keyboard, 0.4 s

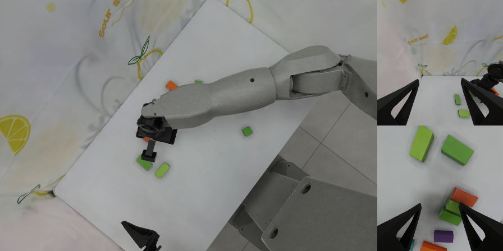R -103 795 20, -3 98 -21, -97 2 22, 81. L -165 513 -225, -78 21 59, 61 0 80, 89. Camera 839, 0 100 7, 100 0 0

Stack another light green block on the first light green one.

R> d12 f1 s74 q36 L> d7 r77 s40 i3 j4
